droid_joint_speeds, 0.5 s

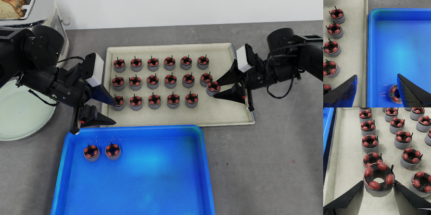R joints -1 142 117 -51 -55 -74, 515 -161 56, 13 83 -55, 99 -16 -1, 35. L joints -12 125 108 -64 43 77, 421 99 116, -4 -69 -72, -100 3 3, 48. Camera 74 14 604, 58 -4 -81, -7 -100 0

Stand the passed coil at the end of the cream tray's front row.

[0.00, 0.03, -0.05, 0.08, 0.00, 0.00, 0.78, 0.00, 0.00, 0.00, 0.00, 0.00, 0.00, 0.46]
